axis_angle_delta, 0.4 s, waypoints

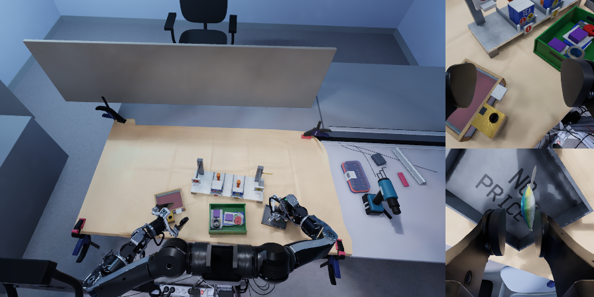R 276 -269 31, 1 2 -100, 52 -85 -2, 28. L 233 206 163, 70 -63 -34, -66 -75 -1, 89. Camera -143 1 1255, 55 2 -83, 5 -100 1

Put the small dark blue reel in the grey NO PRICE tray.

right position: -1.5 4.3 3.8; rotation: 0.41 -0.31 0.86 10.9; gripper: 3.0
left position: 0.0 0.0 0.0; rotation: -0.23 -0.92 0.33 0.1
